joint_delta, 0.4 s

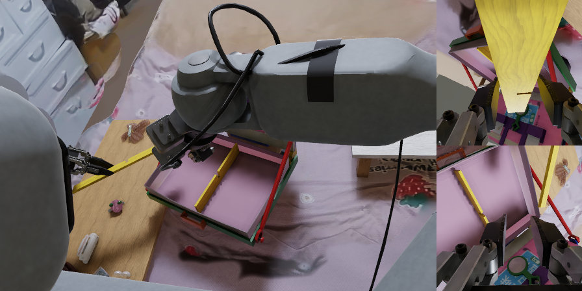R joints -127 -53 111 120 24 -33 -49, 416 70 349, 39 44 -81, 55 60 59, 28. L joints 125 5 -83 -91 114 -32 -66, 423 311 260, 17 -76 -63, 75 51 -41, 38. Camera 1 -193 860, 61 29 -74, 19 -96 -22

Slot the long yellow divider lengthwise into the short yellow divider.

R461567482607545442669501 L526571510496455514462462
